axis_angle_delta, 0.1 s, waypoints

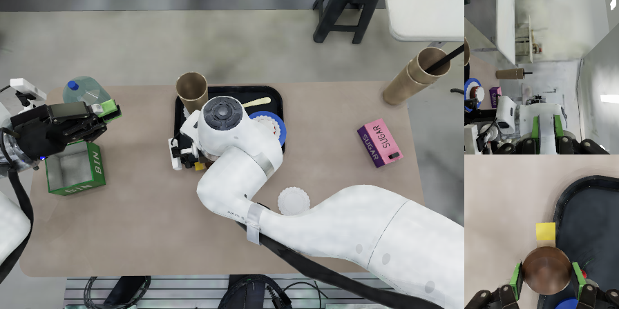R 499 35 79, -2 10 -99, 98 20 0, 64. L 535 215 368, 41 -91 0, 0 0 100, 20. Camera 314 -17 875, 25 1 -97, -1 -100 -1

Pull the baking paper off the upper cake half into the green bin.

right position: 3.2 -5.5 3.8; rotation: 0.23 0.60 0.77 0.6; gripper: 6.4
left position: 0.4 -6.9 -6.1; rotation: -0.83 -0.25 0.50 0.4
